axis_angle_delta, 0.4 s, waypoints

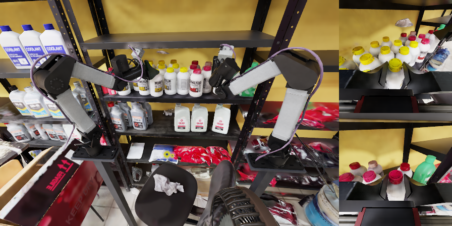R 371 -221 170, 90 -40 18, -40 -92 -3, 48. L 375 158 157, 73 -67 12, -68 -74 -1, 47. Camera -416 -8 443, 80 9 -59, 9 -100 -3

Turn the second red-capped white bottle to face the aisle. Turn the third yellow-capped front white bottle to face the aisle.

right position: -0.1 0.8 -1.9; rotation: -0.44 -0.32 0.84 2.1; gripper: 3.3
left position: -0.7 -0.2 -0.4; rotation: -0.62 -0.61 -0.48 4.0; gripper: 3.3
